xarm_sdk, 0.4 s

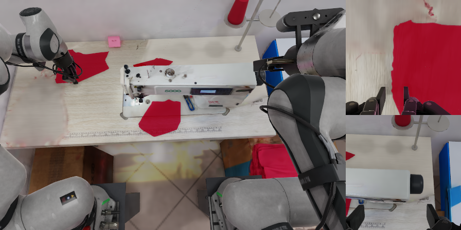R 353 -333 399, 48 -2 -88, 3 -100 4, 89. L 559 399 18, -18 -1 -98, 98 5 -18, 30. Camera 47 -31 896, 33 -3 -94, -6 -100 1
right.set_servo_cartesian([353.2, -333.3, 399.0, 177.6, -28.5, 2.6])
right.set_gripper_position(848)
left.set_servo_cartesian([559.1, 399.5, 18.0, -169.9, -0.1, 92.9])
left.set_gripper_position(289)

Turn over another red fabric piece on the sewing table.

left.set_servo_cartesian([555.2, 399.7, 14.1, -170.0, -0.2, 93.0])
left.set_gripper_position(0)
